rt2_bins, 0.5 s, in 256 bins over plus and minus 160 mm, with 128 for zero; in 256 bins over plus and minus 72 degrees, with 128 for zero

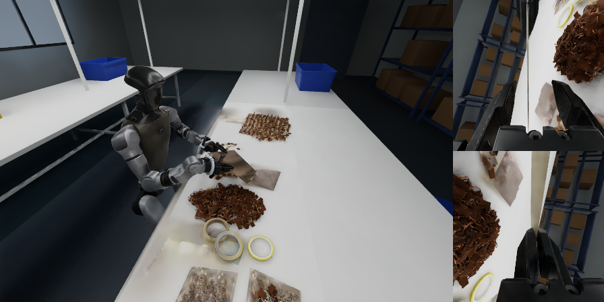R 379 -10 166, 69 62 -37, 25 27 93, 2. L 311 81 148, 89 -45 -12, -26 -27 -93, 45. Camera 560 -616 669, -26 79 -55, 95 32 0

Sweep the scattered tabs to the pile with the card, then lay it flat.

0 128 128 128 128 128 128 255 128 128 128 128 128 128 118
